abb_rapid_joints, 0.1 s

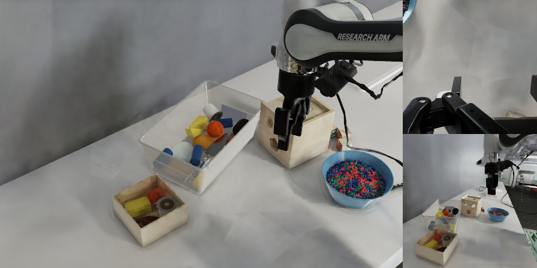R joints 9 -23 -4 -133 8 102 -17, 388 69 245, -15 15 -98, -35 92 20, 73. Camera -175 748 993, 60 -47 -65, -61 -79 0
MoveAbsJ [9.3,-23.2,-4.2,-132.5,7.5,101.6,-17.3], vmax, fine, tool0;
g_MoveTo 72.6;

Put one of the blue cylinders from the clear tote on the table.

MoveAbsJ [10.2,-16.1,-3.7,-126.8,5.6,104.0,-20.5], vmax, fine, tool0;
g_MoveTo 72.3;
